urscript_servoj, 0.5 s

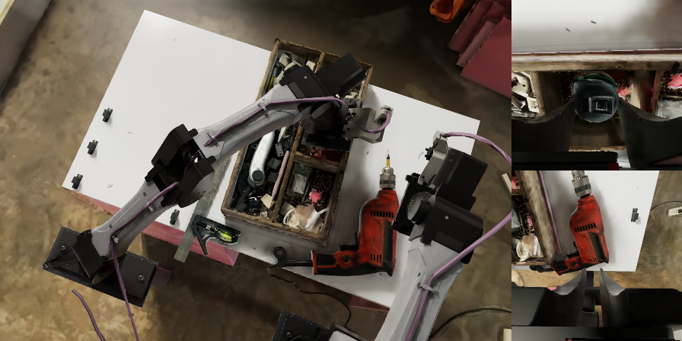R joints -7 81 79 -70 -3 -7, 266 -279 188, 32 1 -95, 0 -100 -1, 18. L joints -36 145 136 -62 22 47, 416 -98 55, 3 -47 -88, -100 -7 1, 57. Camera 55 -72 1112, 22 8 -97, 35 -94 0
servoj([-0.1176, 1.4102, 1.3760, -1.2167, -0.0443, -0.1147]) # right
rq_move(202) # right
servoj([-0.6259, 2.5299, 2.3743, -1.0895, 0.3767, 0.8142]) # left
rq_move(88) # left

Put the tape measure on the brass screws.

servoj([-0.1176, 1.4102, 1.3761, -1.2167, -0.0429, -0.1147]) # right
rq_move(203) # right
servoj([-0.6249, 2.5267, 2.3403, -1.0739, 0.3722, 0.8195]) # left
rq_move(207) # left
